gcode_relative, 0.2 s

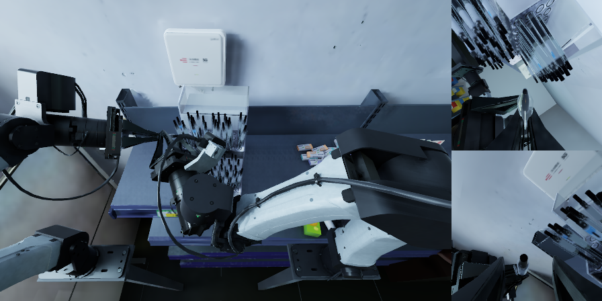R 196 74 260, 92 36 12, 31 -54 -78, 47. L 211 121 252, 24 -89 -39, 83 -2 56, 8. Camera -78 -39 576, 61 0 -79, -1 -100 0

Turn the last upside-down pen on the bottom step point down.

T1 G91 G1 X-0.4 Y-0.3 Z-0.1 A0.0 B0.0 C0.0 S48.3
T2 G91 G1 X0.1 Y0.1 Z-0.3 A0.1 B-0.1 C-0.2 S4.0
